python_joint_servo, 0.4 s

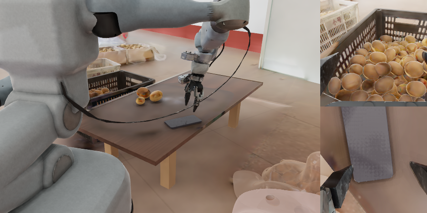R joints 44 10 -97 96 3 23 -70, 345 -421 60, -10 16 -98, 82 57 1, 76. L joints 79 -77 -33 -115 -10 25 5, 538 225 113, 95 -12 -28, -13 -99 -3, 101. Camera -730 -544 514, 90 22 -39, 23 -97 0
right.servo_j([0.761, 0.168, -1.685, 1.679, 0.056, 0.396, -1.230])
right.gripper.move(0.076)
left.servo_j([1.371, -1.346, -0.569, -2.007, -0.170, 0.428, 0.081])
left.gripper.move(0.101)

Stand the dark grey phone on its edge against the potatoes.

right.servo_j([0.769, 0.154, -1.685, 1.674, 0.021, 0.457, -1.248])
